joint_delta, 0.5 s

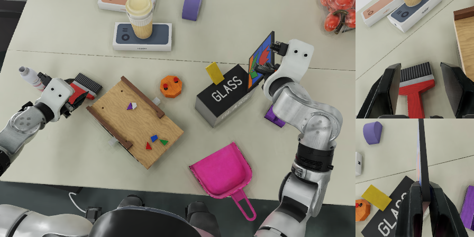R joints -58 -41 -3 12 97 68 -55, 425 -172 189, 81 12 -57, -4 -97 -25, 6. L joints -28 93 -56 6 -64 -18 -12, 342 278 103, 84 -31 -45, -48 -81 -33, 41. Camera 70 -22 728, 34 6 -94, 16 -99 0

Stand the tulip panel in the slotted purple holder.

R742543480247345363337494 L516373574778426636232501
